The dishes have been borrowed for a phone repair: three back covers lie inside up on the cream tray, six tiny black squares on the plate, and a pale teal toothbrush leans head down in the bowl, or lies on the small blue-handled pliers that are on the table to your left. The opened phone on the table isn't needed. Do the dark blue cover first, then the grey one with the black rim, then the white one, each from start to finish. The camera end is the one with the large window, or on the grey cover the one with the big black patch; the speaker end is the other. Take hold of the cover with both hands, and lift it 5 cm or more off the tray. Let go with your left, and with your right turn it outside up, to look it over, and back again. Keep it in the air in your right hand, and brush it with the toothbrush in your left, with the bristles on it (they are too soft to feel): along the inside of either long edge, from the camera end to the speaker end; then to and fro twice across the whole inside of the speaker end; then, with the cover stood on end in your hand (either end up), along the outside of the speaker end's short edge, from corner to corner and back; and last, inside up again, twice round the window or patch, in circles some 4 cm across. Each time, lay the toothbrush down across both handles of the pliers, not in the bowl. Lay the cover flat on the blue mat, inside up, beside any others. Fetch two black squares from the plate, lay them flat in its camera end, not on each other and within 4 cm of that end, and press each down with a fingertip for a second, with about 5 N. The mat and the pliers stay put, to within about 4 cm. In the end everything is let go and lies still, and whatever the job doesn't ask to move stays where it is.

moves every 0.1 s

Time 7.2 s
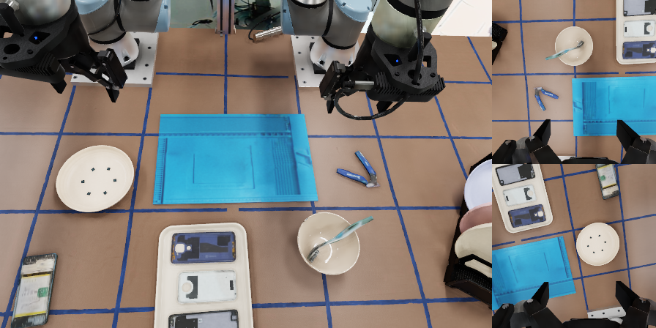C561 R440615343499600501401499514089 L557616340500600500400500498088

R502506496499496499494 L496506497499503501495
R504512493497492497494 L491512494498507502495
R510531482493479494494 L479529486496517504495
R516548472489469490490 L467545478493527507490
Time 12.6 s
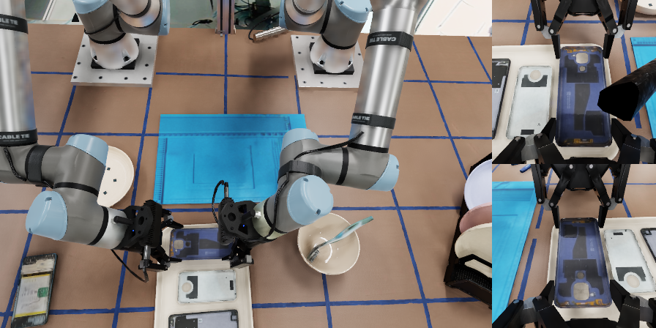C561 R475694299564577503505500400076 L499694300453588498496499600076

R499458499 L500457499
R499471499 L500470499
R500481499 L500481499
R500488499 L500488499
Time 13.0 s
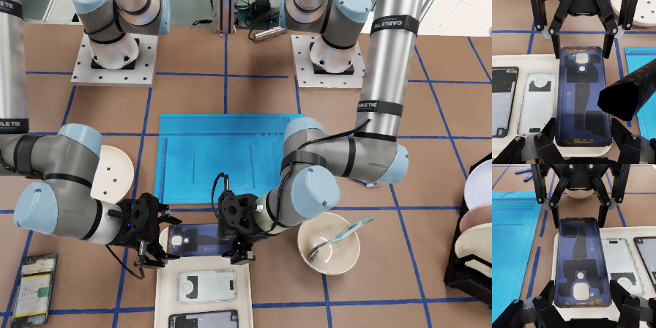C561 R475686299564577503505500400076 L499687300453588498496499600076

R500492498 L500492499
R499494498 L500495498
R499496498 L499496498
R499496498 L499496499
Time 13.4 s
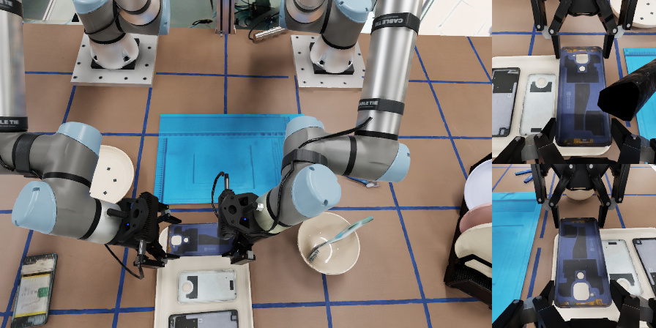C561 R475685299564577503505500400076 L499686300453588498496500600076

R499498499 L499498499
hold
hold
hold
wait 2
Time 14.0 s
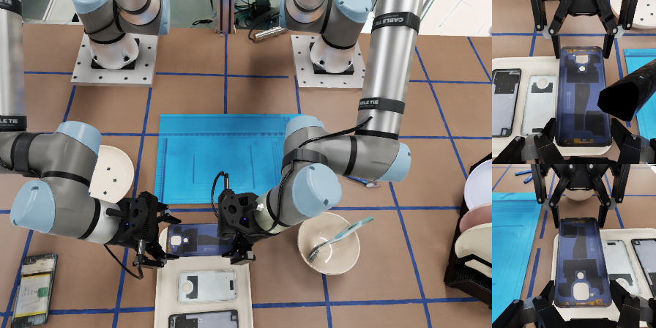C561 R475684299564577503505500400076 L499685300453588498496500600076

L500501500500500500514
L500501500500500500512
L502500500500500500512
L503499501500500500512
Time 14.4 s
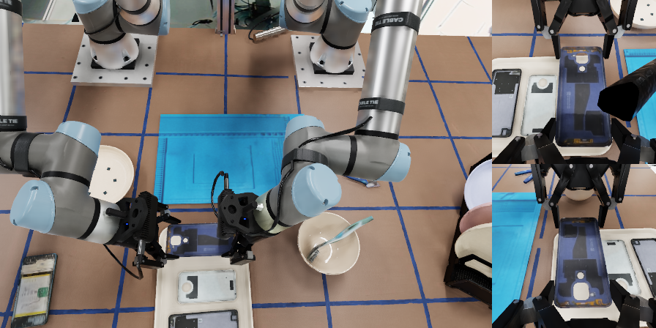C561 R475684299564577503505500400076 L499685300453588498496500600082

L509493501500500499512
L514487501500500497500
L525476500500500493500
L534468500500500489500
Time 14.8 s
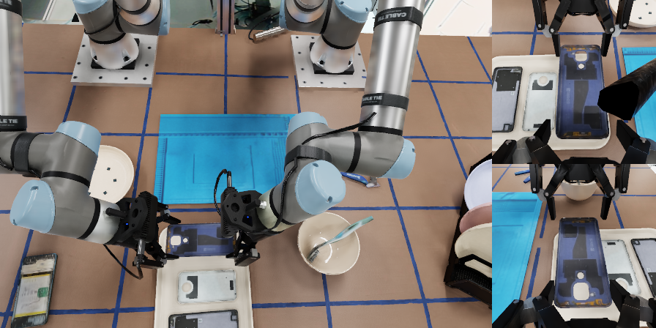C561 R475684299564577503505500400076 L502682300455589498496500600088

R502495508506502500490 L551461499500500484500
R503489516512503500490 L566457500500500481500
R507484541529506501490 L582458501500499480500
R510479562544509502490 L593460502500497480500
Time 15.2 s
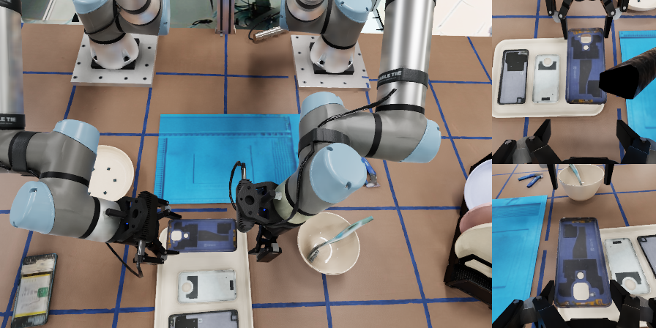C561 R475683303564576510502511401076 L516673300468595499495500600088

R514470591563512506490 L600467504500492484460
R515462613577514509490 L603474506500488488460
R515446626587514514490 L603483510501482493460
R514431632593513518490 L602490512500478498490
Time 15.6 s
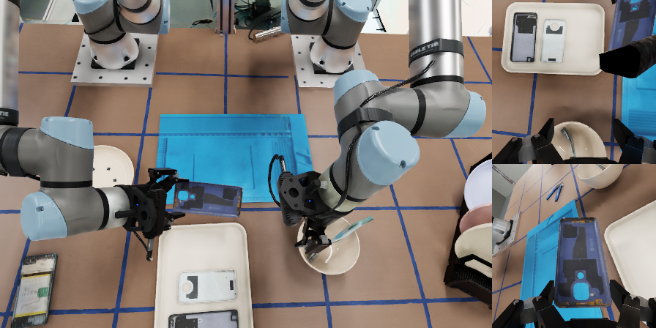C561 R478676328561565545489564424076 L540666302479598497487501599072

R511414628595509522490 L601495514500475501460
R509401621597506525490 L599498514499473503468
R507389604597501528490 L593504514499475503484
R505381589596497530490 L586510514499478503485
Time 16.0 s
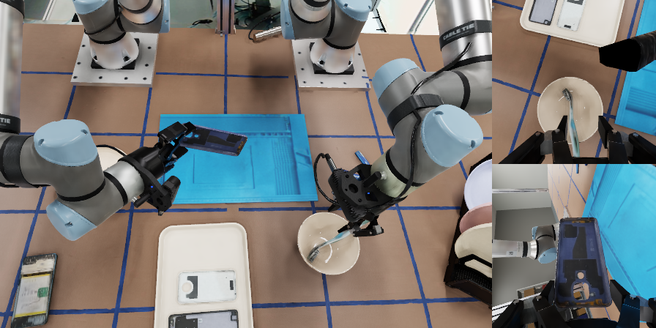C561 R479655358555526579467594492076 L563666306479597492466501594041

R504379564595492531490 L572517512500484503488
R503379543593488530490 L560522510500489502500
R503385515591483529490 L543521507500494501500
R503391493589480527490 L531518505500497501500
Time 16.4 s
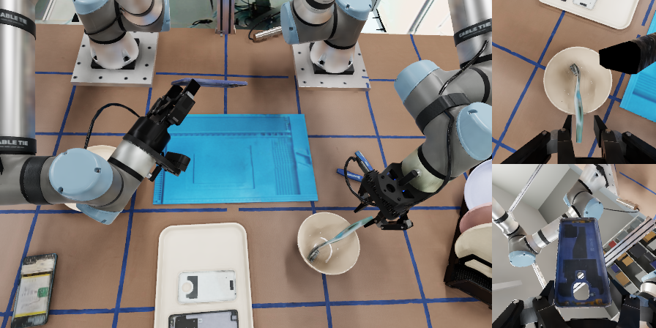C561 R479627371548474584442562552076 L578670309478597489456500590033

R503412475579479523490 L519513504
R504432463570480520490 L511509503
R504464468550485513490 L506506502
R504490477532490507490 L504504501
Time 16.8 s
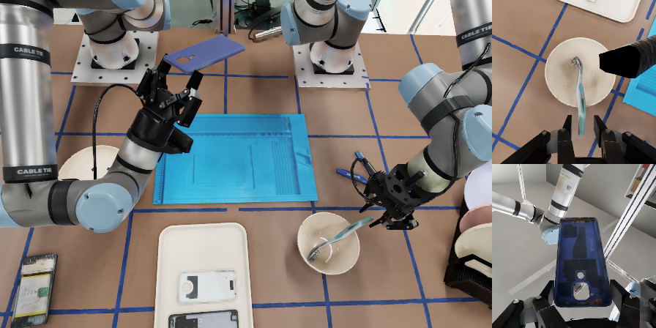C561 R480609365545438565425514565076 L581672310478597489456500590033

R503511501504499497490 L502502501
R502525522481507490490 L502502500
R501540541457515479490 L501501500
R501552553439520470490
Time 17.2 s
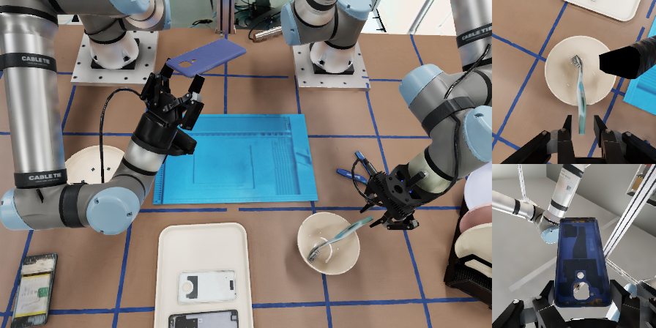C561 R481614368543441568429524566076 L582673310478597489455500590033

R502562552427520461490
R503570546420519456490
R505574531417514451490
R506575518415510449490
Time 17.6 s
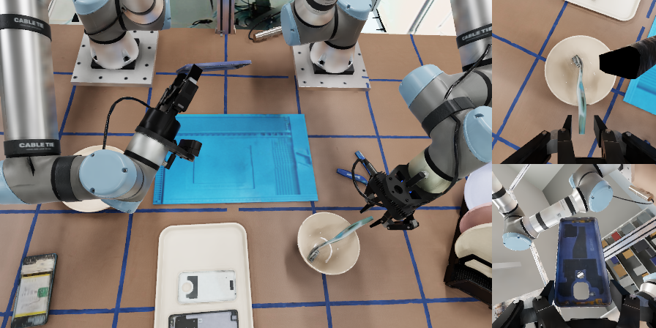C561 R481630380541476588458581542076 L582673310478597489455500590033

R507572500414503447490
R508568486414498446490
R509559470414491447490
R511551458414485448490
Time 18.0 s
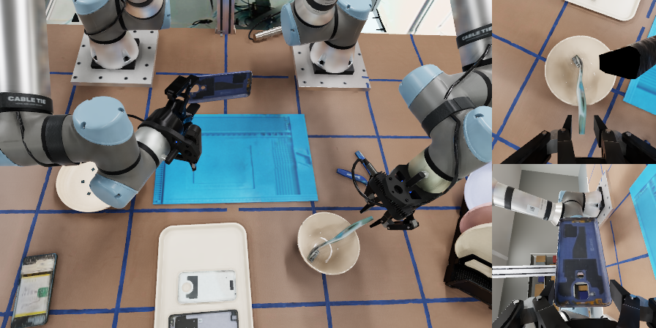C561 R482648378541521589503597476076 L582673310478597489456500590033

R512538446414479451490
R513526437414475453490
R513512433419472459490
R513500433423471464490
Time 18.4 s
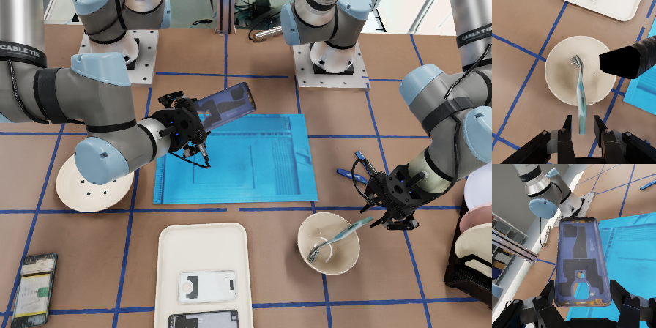C561 R485656365544559568546550427076 L582673310478597489455500590033

R511493444438475473490
R509490455452479481490
R507490471468486488490
R504493483481491493490
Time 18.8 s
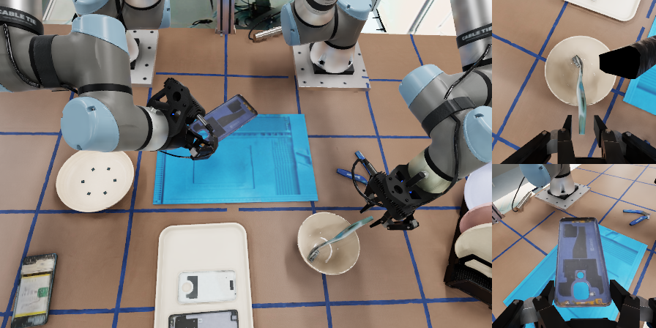C561 R488655353547575547565506424076 L582673310478597489455500590033

R503495491490495496490
R502497496495498498490
R502498498
R501498499
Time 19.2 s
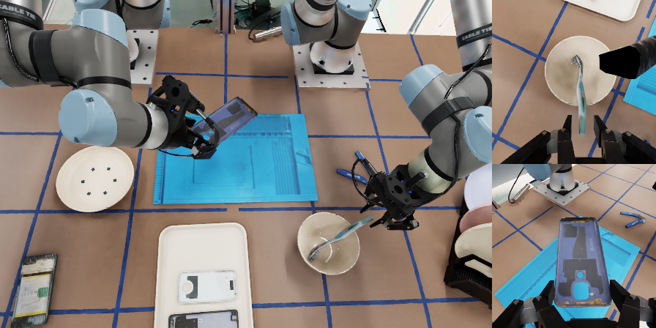C561 R488654352548576543567500426076 L582673310478597489455500590033

R501498500
hold
hold
hold
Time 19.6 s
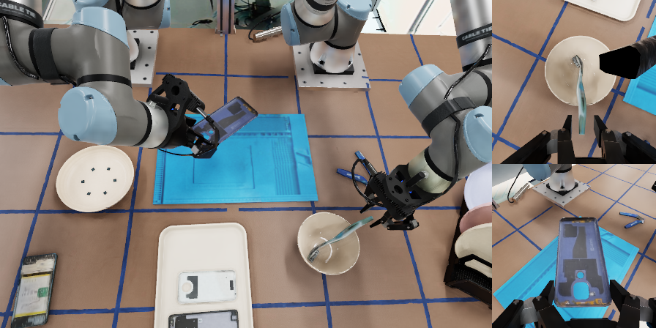C561 R489653352548577543567499426076 L582673310478597489455500590033

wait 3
L499504500
L499507500
L497517500
L496527500500499500500
L496532500
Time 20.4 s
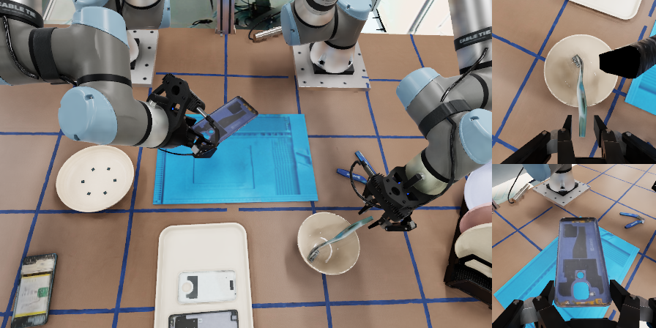C561 R489653352548577543567499426076 L582676310478597489455500589033

L496534500
L497528500
L497522500
L498514500
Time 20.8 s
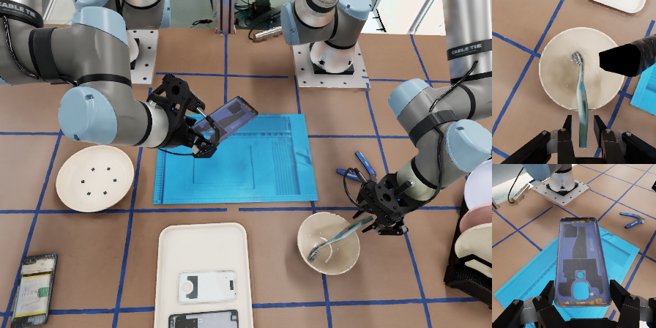C561 R489653352548577543567499426076 L581682309478597488455500589033

L499509500
L499506501
L499504501
L499503501501500499467
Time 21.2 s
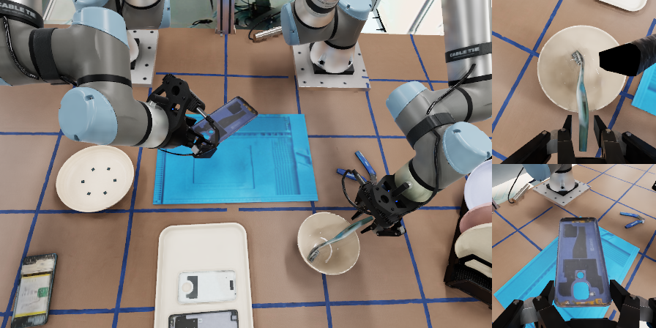C561 R489654352548577543567499426076 L581684309478597489455500589033

L499502500501500499467
L500501500500500500467
hold
L500494500500500500475
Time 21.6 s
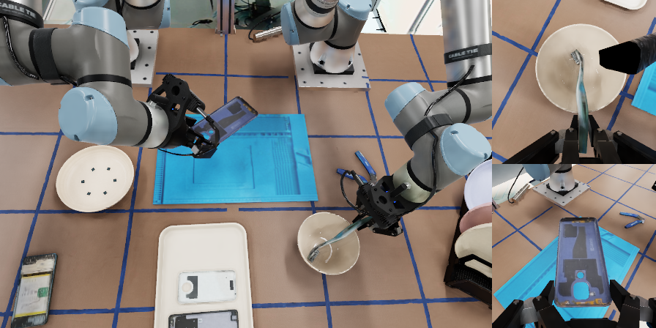C561 R489654352548577543567499426076 L580684310478597489455500589016

L500488500500500500484
L501471500500500500484
L501455499500500500484
L496439505501498502490
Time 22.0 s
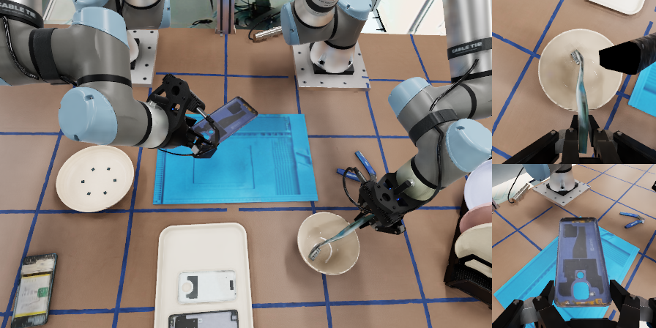C561 R489654352548577543567499426076 L580679310478597490455499589016

L492429510503497504490
L479429526509493510490
L467432540514490515490
L454439558520486522490
